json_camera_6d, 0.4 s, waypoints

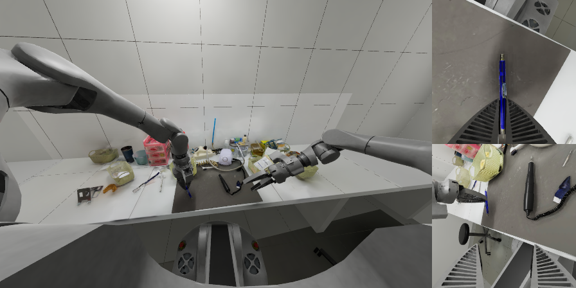R 166 201 589, -81 51 27, 56 58 59, 80. L -173 249 701, -4 82 57, -84 28 -46, 8. Base. Camera 591, 1 -89 -47
{"right": {"position": [0.166, 0.201, 0.589], "rotation": [-0.144, -0.635, 0.759, 0.564, 0.578, 0.590], "gripper": 0.080}, "left": {"position": [-0.173, 0.249, 0.701], "rotation": [0.540, 0.494, -0.682, -0.841, 0.281, -0.462], "gripper": 0.008}, "base": [0.000, 0.000, 0.000]}

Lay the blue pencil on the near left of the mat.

{"right": {"position": [0.166, 0.201, 0.589], "rotation": [-0.144, -0.634, 0.760, 0.565, 0.578, 0.589], "gripper": 0.082}, "left": {"position": [-0.156, 0.272, 0.690], "rotation": [0.180, 0.501, -0.846, -0.984, 0.076, -0.164], "gripper": 0.006}, "base": [0.000, 0.000, 0.000]}
